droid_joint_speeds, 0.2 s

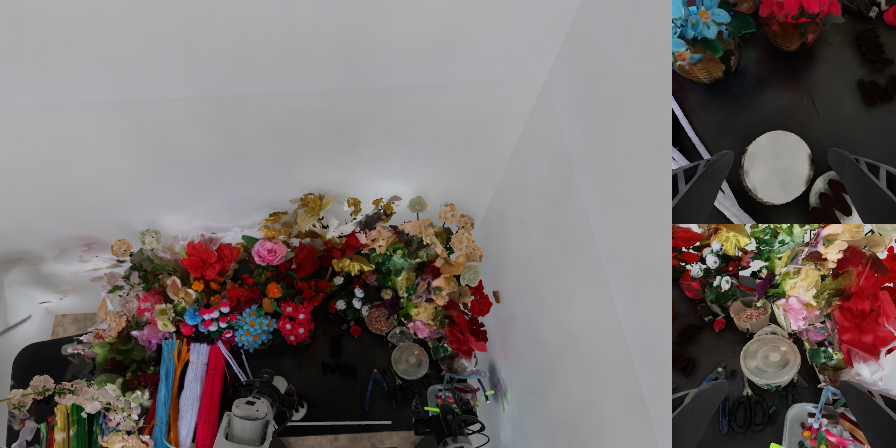R joints -138 -77 88 -109 6 4 -1, 255 -213 173, 81 9 -58, 14 -99 3, 82. L joints 109 -77 -81 -89 -4 35 -6, 322 182 73, 51 -16 -85, -27 -96 2, 72. Camera 28 1 1495, 47 0 -88, -5 -100 -2

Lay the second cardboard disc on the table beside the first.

[0.00, 0.00, 0.00, 0.00, 0.00, 0.00, 0.00, 0.00, 0.00, 0.02, 0.00, -0.01, 0.01, 0.00, 0.00, 0.12]
